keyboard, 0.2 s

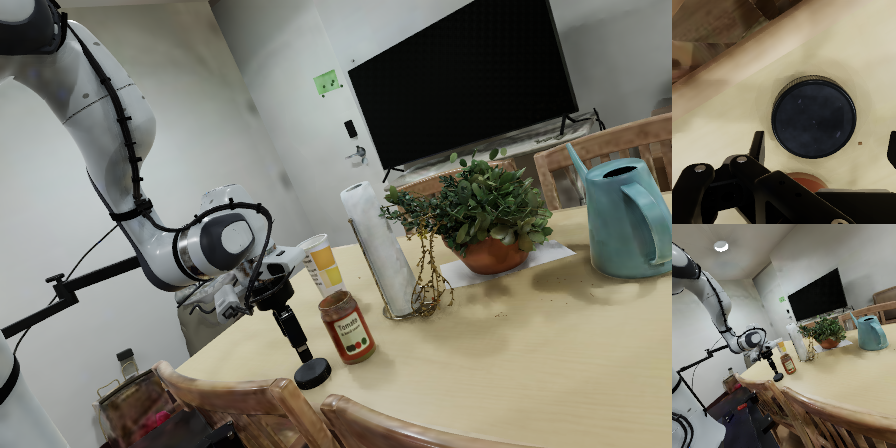R -232 368 744, 0 100 -1, -33 1 94, 87. Camera 423, -9 21 97, 92 40 0

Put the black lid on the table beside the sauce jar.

> a8 r31 s2
